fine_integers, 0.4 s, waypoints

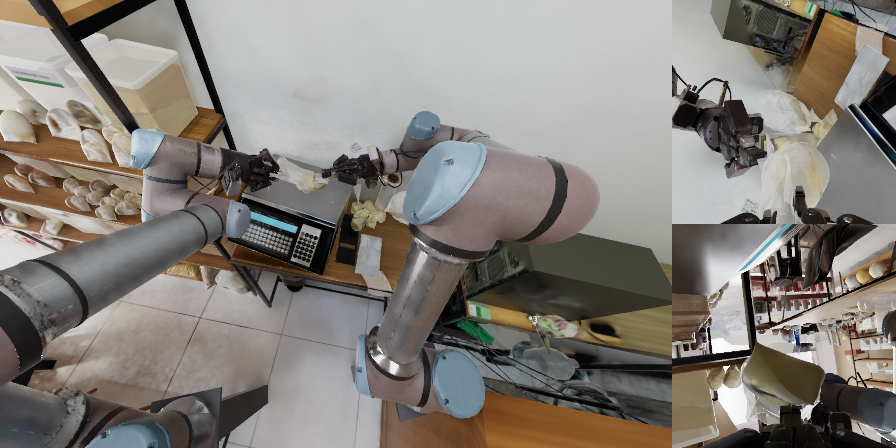R 564 -120 377, -8 100 -6, -99 -7 14, 1. L 549 3 395, 18 -84 -51, -17 48 -86, 3. Camera 78 -14 884, 51 -17 -84, -18 -98 9
56430,-11951,37727,-12432,13250,13375,116,54924,326,39513,-3688,26397,-15136,279

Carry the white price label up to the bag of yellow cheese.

56535,-11914,37237,-12736,12523,12139,15,54927,324,39488,-3683,26407,-15140,47
